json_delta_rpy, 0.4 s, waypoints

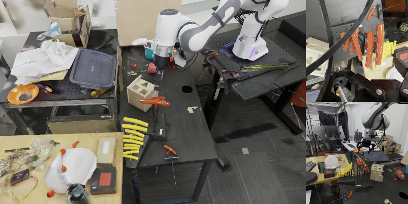R 676 160 368, 19 13 -97, 52 83 21, 86. Camera 1023 875 1167, -27 -59 -76, -91 41 0

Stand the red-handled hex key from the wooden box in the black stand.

{"arm": {"position": {"x": 4.5, "y": -0.5, "z": -1.2}, "rotation": {"roll": -0.4, "pitch": -0.5, "yaw": 0.0}}}
